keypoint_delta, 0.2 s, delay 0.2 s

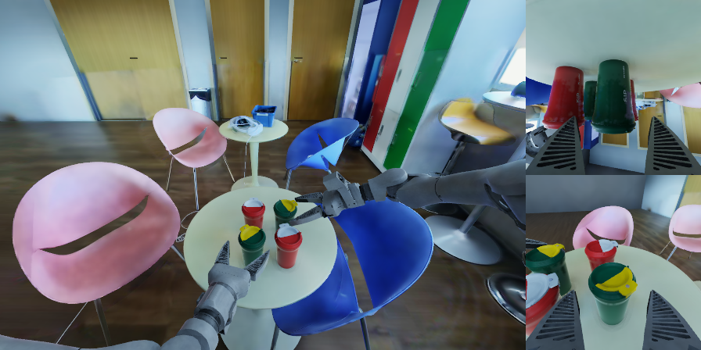R 120 541 590, -82 53 23, 27 0 96, 119. L -48 542 419, 26 28 93, -96 1 27, 119. Base. Camera 662, 0 54 84, 100 0 0

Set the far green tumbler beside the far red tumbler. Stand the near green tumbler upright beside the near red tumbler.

R518485495499500496502500505 L496485482495501501504501498 B500500500
